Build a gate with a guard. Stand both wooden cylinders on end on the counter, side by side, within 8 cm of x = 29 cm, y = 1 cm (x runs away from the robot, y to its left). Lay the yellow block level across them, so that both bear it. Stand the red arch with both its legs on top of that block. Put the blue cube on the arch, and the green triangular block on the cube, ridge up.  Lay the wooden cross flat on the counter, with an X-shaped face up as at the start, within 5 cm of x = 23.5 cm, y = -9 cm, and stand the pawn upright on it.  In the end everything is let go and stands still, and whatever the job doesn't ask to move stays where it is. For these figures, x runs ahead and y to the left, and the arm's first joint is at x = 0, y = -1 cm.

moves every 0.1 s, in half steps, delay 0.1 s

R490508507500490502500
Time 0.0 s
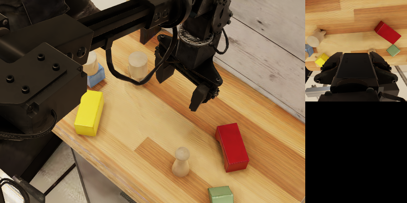C559 R508632334490599490431500573051

R483520511498484504500
R479522521500468500500
R474520534504452496500
R465518552508438496500
R462516564510430493500
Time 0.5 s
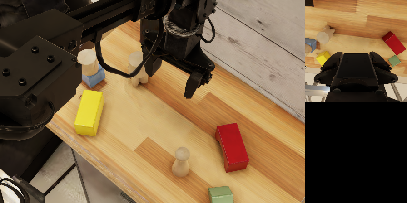C559 R505633339493600493418499557051

R458520563508430496500
R457526557508434498500
R465526546506448502500
R466524540506460504500
R478524527504476504500
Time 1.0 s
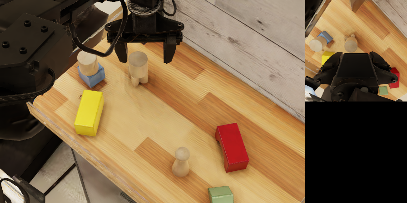C559 R496636352501600500400501498051

R485524519502486502500
R494520506498496502500
R502512496496504502500
R502510496496504502500
R502510498
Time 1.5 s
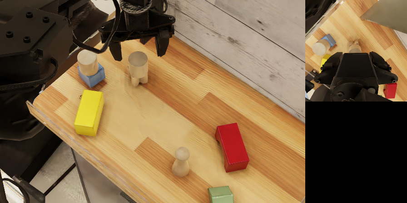C559 R494638355501600502401501487051

R502510498
R502510500
R502510498
R502510500
R502510498
R502510498
R502510498
R502510498
R502510498
R500508500
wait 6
R496516496498500502500
R491532490
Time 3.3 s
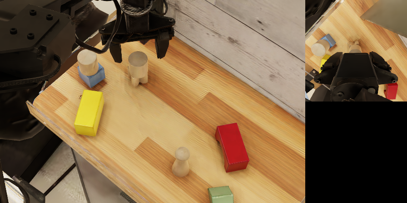C559 R494640355500600501401501487051

R493542490
R495544490
R494538492
R492528492
R498512494496500500468
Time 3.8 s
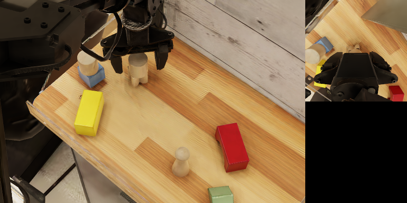C559 R494647355500600502401500488051

R502500496498500500468
R502498498498500500480
R500500498498500500491
R500502496500498500491
R500502496498498500491
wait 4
R500502496
hold
hold
R509484489498500498490
R521468479498502496490
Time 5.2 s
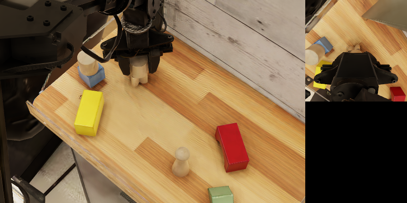C559 R494648355500600500401500488028

R536472460504502496490
R551482445508500496490
R554504435506506498490
R547520439506508500490
R528530458502506502490
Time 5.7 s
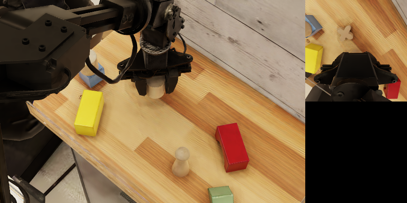C559 R501648344500600500401500488028

R515534477
R504518496
R498504498498498500490
hold
hold
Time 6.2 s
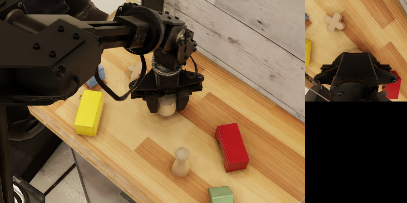C559 R504651340501600501401501489028

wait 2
R500506502
R500514500
R498518500
R498520498
R498516496
R496514494
R500506498500500502523
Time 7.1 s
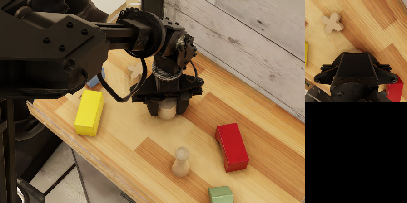C559 R504654340501600501401501489028

R500498500500500500523
R500498500500500500516
hold
hold
hold
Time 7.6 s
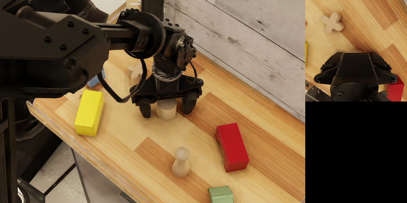C559 R504655340501600501401501489050

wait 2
R502480504
R504460508504500500500
R491434511502496498500
R481408519504492496500
R448412537506480496500
R419428555506470496500
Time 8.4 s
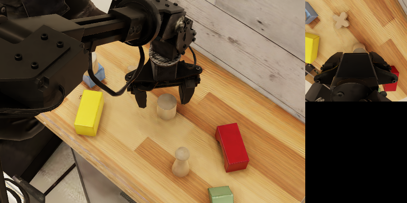C559 R501644341499600500401499486050

R397462560502464498500
R393488560500464498500
R407502550498468500500
R420506543500472500500
R450514531502484498500
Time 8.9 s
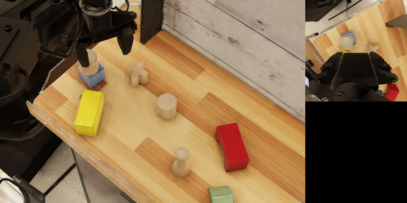C559 R480636354499600502408500461050

R467516526504490498500
R487510511500496500500
R496504500
hold
hold
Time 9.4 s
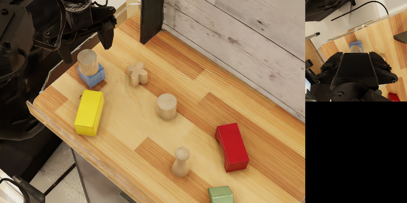C559 R475639356499600502410500456050

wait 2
R498516496498500500500
R498530492
R498538494496500500500
R498544492
R498538494
R496530494
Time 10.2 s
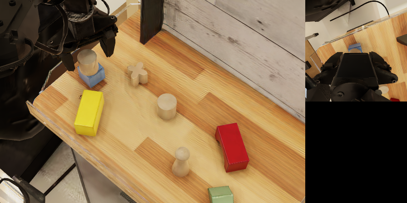C559 R475645357500600502410500456050

R498512498500500500468
R500500500500500500468
R500498500500500500481
R500498500500500500491
R498500500500500500491
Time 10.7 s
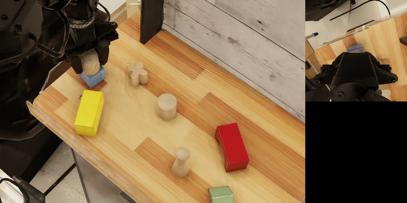C559 R475647356500600501410500456028

R498500500500500500491
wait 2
R510482493500504500490
R521466489500508500490
R546462467502514500490
R565462448504518500490
R592470428504528500490
R601476420506534500490
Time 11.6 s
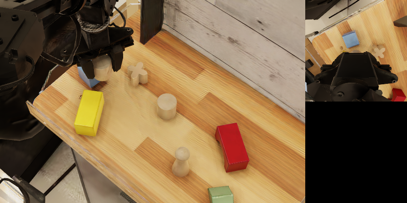C559 R483642349499600500406500465028

R605494418504536500490
R603508418502534500490
R576536435500526500490
R549556453498520502490
R520554473498510504490
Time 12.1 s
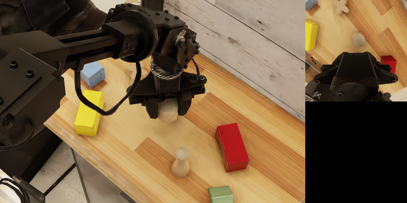C559 R504644333502600502401502487028

R505546484
R502522494
R500504498500500500490
hold
hold
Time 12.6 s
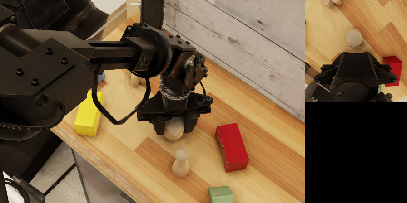C559 R506651331500600501401500489028

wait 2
R498506508
R497512516502496500490
R497514512
R496520504
R498516506
R498510508
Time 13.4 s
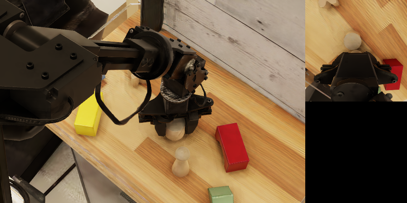C559 R506653332501600502401501489028

R500504502500500500523
R500500498500500500523
R500500500500500500516
hold
hold
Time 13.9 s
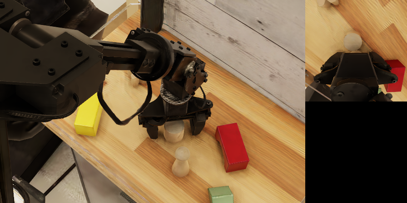C559 R506654331501600501401501489050

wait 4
R498482500
R498464502
R490440503500502500500
R486416509502504496500
R449432515502512496500
R413458517500522498500
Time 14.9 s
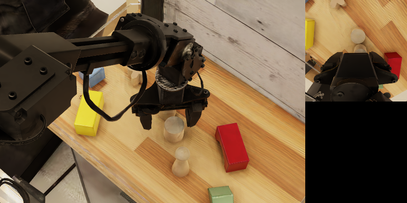C559 R503644332499600500400499494050

R391488524500520498500
R387510527502518498500
R403524522500512498500
R419532515496508500500
R446530507496504500500
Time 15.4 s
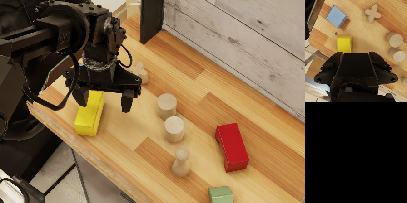C559 R481643337500600502401499516050

R466526502
R486514499498500500500
R496504498
hold
R500502496
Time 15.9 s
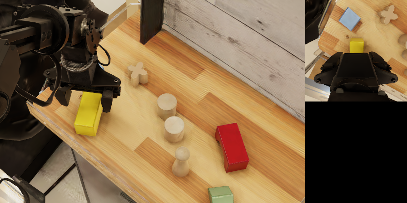C559 R476646339500600502401499517050

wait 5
R498514496
R498526496
R498536496
R500540496
R494534496496502502500
R490526497496504502500
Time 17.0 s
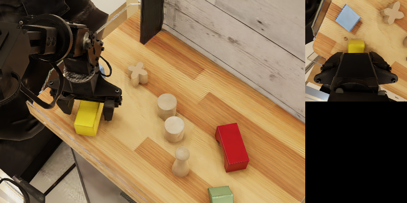C559 R476652338500600502402500517050

R496512500500502500469
R502500504500500500469
R502498504500500500481
R500498504502500500491
R500500502500500500491
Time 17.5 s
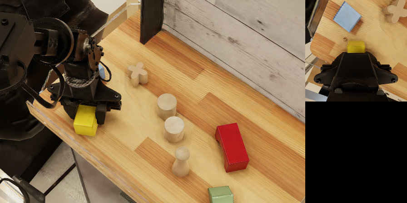C559 R475654338500600501402500518029

R500500502500500500491
R500498504
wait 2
R510480503502498500490
R520460505
R550450499502484500490
R580440501508472500490
R606448494506470500490
R618458489504466500490
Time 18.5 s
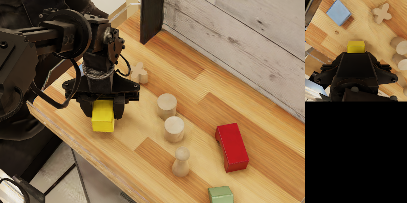C559 R484647336499600498400499501029

R608472490504472500490
R596482490504478500490
R564500496504486498490
R540516502506496498490
R514514499502498500490
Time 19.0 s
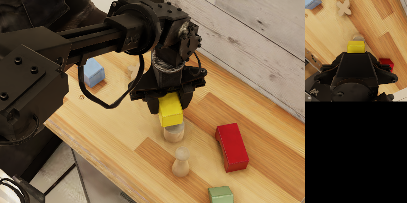C559 R504642335500600501402500479029

R502504498498500500490
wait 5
R502498504
R502506504
R502514504
R498520498
R494524492498498502490
